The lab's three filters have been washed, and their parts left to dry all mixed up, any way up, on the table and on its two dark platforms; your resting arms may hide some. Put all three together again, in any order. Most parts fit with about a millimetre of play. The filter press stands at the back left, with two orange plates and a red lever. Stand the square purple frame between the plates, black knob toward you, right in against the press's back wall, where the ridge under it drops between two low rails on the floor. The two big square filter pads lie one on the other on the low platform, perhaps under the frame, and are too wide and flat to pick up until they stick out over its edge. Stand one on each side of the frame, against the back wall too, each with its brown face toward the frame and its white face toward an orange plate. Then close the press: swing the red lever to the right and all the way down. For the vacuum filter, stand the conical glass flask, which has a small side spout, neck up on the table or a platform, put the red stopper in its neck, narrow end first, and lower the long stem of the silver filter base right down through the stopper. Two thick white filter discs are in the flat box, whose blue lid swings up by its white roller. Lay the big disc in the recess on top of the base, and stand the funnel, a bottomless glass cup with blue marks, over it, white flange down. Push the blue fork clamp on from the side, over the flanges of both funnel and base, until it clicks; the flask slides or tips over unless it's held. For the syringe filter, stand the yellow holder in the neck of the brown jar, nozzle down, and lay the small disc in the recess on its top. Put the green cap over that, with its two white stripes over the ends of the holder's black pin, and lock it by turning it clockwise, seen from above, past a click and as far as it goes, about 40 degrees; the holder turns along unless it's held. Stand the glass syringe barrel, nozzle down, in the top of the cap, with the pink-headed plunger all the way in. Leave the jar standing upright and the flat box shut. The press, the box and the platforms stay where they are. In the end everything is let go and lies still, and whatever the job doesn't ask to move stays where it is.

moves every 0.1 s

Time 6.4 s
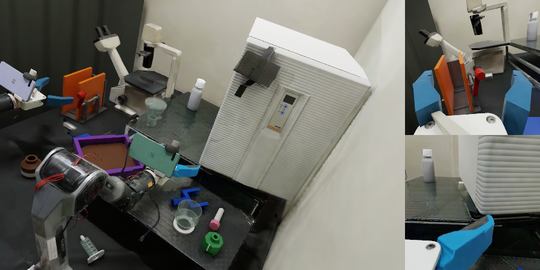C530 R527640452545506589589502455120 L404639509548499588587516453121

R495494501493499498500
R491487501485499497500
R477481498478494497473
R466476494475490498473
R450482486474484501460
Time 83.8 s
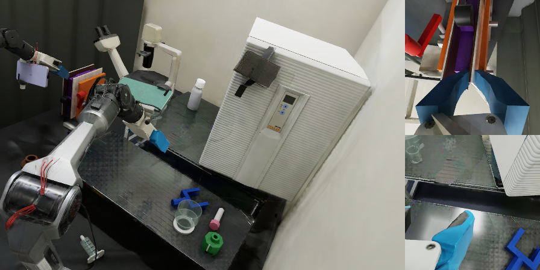C530 R501621440533569565592494460065 L395642543540562567411511544006

L501507500
L501506500
L500506500
L501506500
L500505498
L499503496
L499503496
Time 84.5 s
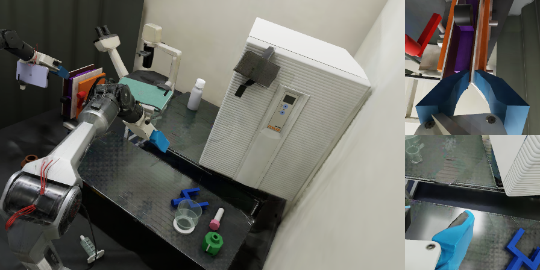C530 R501621440533569565592494460065 L395642543540562568411511544006

L499504496
L499504497499501501514
L500504497499501501514
L500504496498501501510
L500507494497501500500
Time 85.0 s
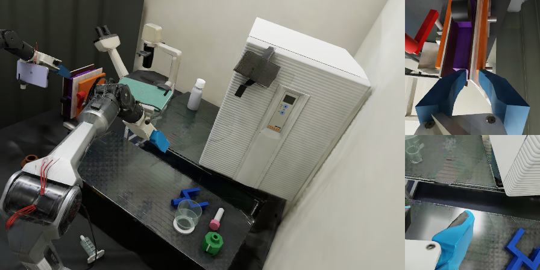C530 R501621440533569565592494460065 L395641544540560569411509544019

L500507493497501500500
L500507494497501500500
L499504495
L499502497
R500498507502499500500 L496496493
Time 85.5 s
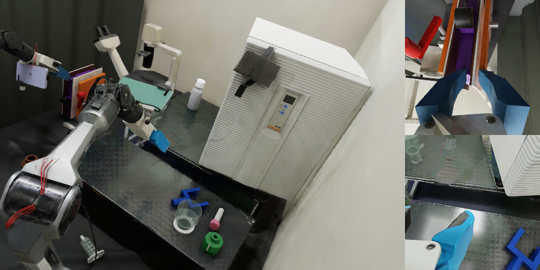C530 R501621440533569565592494460065 L395643542541562567411511545019

R500495514504498499500 L492490489
R500490528508496498500 L492484479499499501500
R500487539511494497500 L493480472499498502500
R500481552516492495500 L510491466497494504520
R498476561519490494500 L530503461495491507520
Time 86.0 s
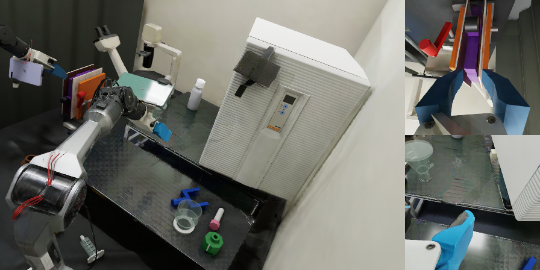C530 R501618453530559575594495466065 L396638532537565566410510542033

R497474567521489494500 L544513459498489507519
R497473568522488494500 L545517461501489507511
R496472567524488493500 L538515474505491504505
R494470567526487493500 L533509487508495501500
R490470565528486495500 L523505504508498500500
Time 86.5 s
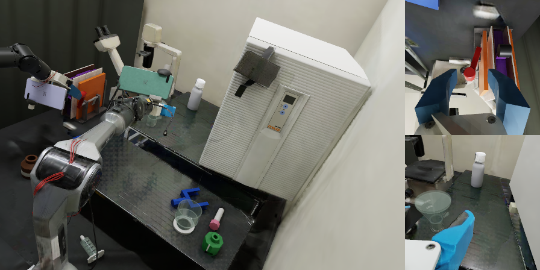C530 R499611482519531593598494482065 L412646517524568569405502531048

R489472562529485495500 L514504515506499499500
R489475551527487497500 L509502515504500499500
R489477541526488498500 L506502510
R490477529522490500500 L504498508
R490476522520491500500 L503495507503500500500
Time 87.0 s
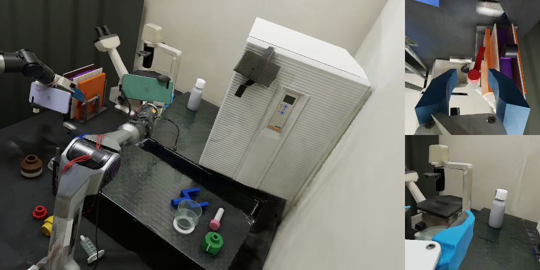C530 R494609501502501600600494498065 L414648519524567571405501531048

R494477511514495501500 L503496507
R497479504510497501500 L503496507
R500481500506499501500 L503496505
R502482499505500501500 L503497503
R503484498504500501500 L502498502
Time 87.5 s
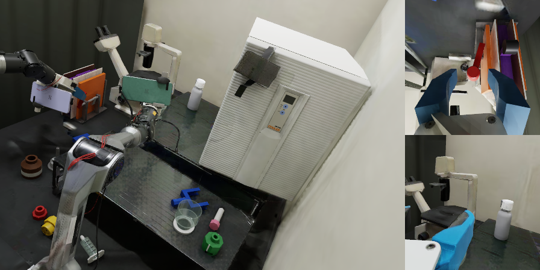C530 R492607504499494600600494501065 L415647521524565572405500531048

R503485498504500501500
R502487499503500501500
R501491499
R500494499
R500498499
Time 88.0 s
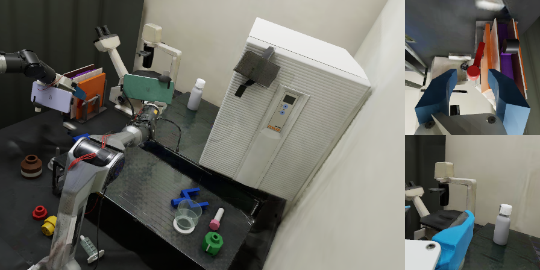C530 R493605504499492600600495501065 L415647521524565572405500531048

hold
R500498499
hold
hold
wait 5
L501504505
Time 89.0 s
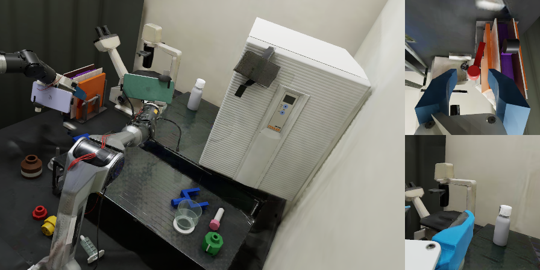C530 R493604503499491600600495501065 L415647521524565572405500531048

L502507509
L502508511
L500506510
L499504509
L499503509
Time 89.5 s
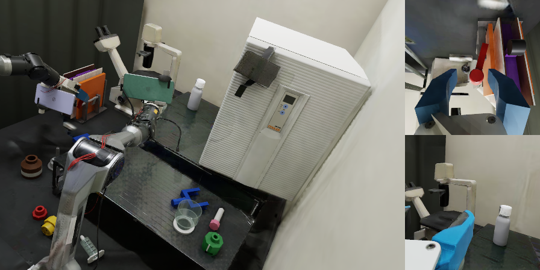C530 R493604503499491600600495501065 L417650524524565572405500532048

L499504509
L498504508
L498504507
L499504507
L499502505
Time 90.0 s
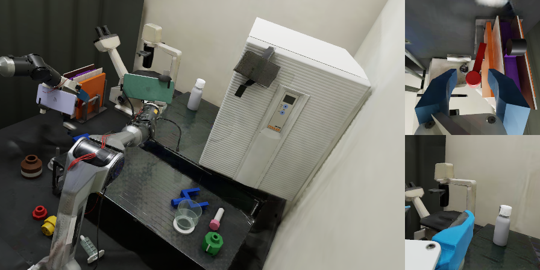C530 R493604503499491600600495501065 L417652527523565572405499531048

L499501503
L498500502
L498500502
L498500501
L498500501
L498500501
L499500501500499499460
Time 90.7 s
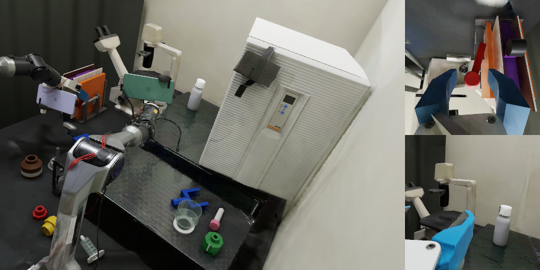C530 R493604503499491600600495501065 L417652527524565572405500531041

L500500500500500499460
L500500500500500499467
L499500500500500500479
L500500499500500500479
L500500499500500500479
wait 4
L506503498
L513506495
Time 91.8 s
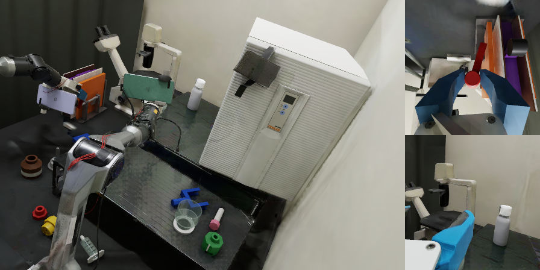C530 R493604503499491600600495501065 L417652527524565572405500531022

L518509494
L522513492
L524517492
L523520492
L521523493
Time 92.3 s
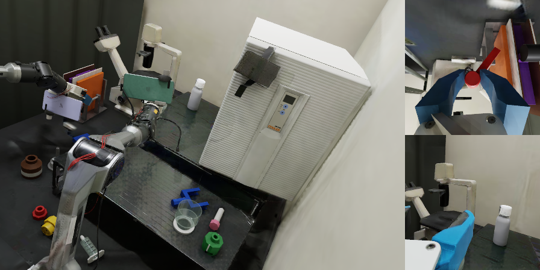C530 R493604503499491600600495501065 L423656525524564573405500531022

L519525494
L516527494
L514529495
L511530496
L508530497
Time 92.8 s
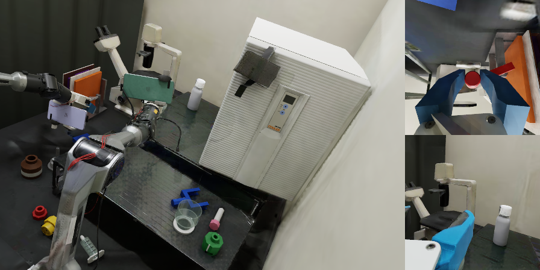C530 R493604503499491600600495501065 L428663524525564573405501531022

L505526498
L502523499
L500521500
L500519500
L499518500
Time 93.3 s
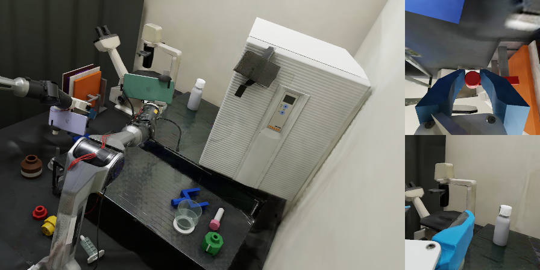C530 R493604503499491600600495501065 L429669523525563573405502531022

L498517500
L497518501
L497516501
L497513500
L497510500
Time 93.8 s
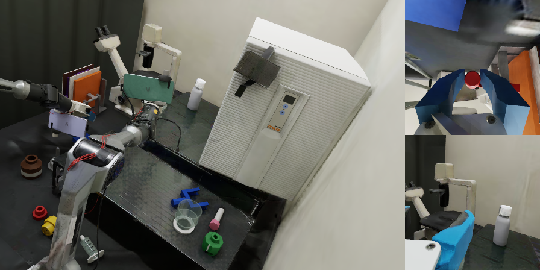C530 R493604503499491600600495501065 L429671523525564573405502531022

L497509500
L497508500
L497508500
L498507500
L498506500
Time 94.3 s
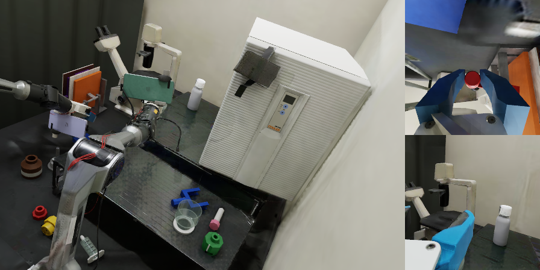C530 R493604503499491600600495501065 L429672523525564573405502531022

L498505500
L498504500
L498504500
L498504500
L498504500
L499503500
L499503500
L499503500
L499503500
L499503500
L498501499
L498499498
L498500498
L499500498
L499500498499500500520
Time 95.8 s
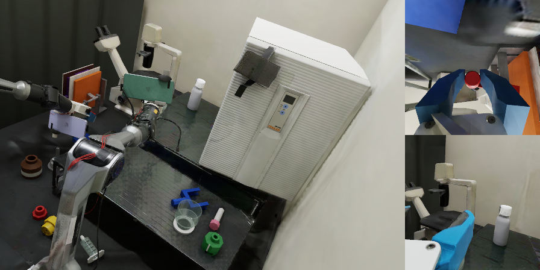C530 R493604503499491600600495501065 L429672523525564573405501531024

L499500498499500500520
L500499498500500500515
L502491499500499497500
L504487500501499496500
L504487500501500496500
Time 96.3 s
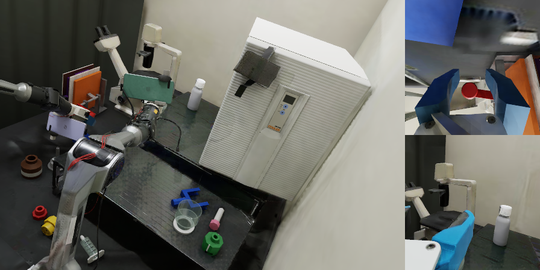C530 R493604503499491600600495501065 L428676523522566571405498531040

L503488500502500497500
L503489500502500497500
L503492500
R500508497 L501492495
R500516493498499500500 L499491489
